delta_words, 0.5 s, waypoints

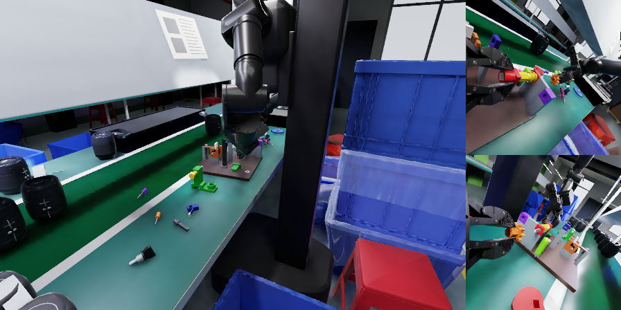R 142 430 1363, -19 32 -93, -49 79 37, 20. L 53 428 1152, -2 37 93, 70 66 -25, 26. Camera 533, 0 38 92, 100 0 0

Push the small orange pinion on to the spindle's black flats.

R left 30 down 6 near 37 tipnear 8 ccw 5 tipleft 8 close 20 L right 0 tipaway 0 close 26
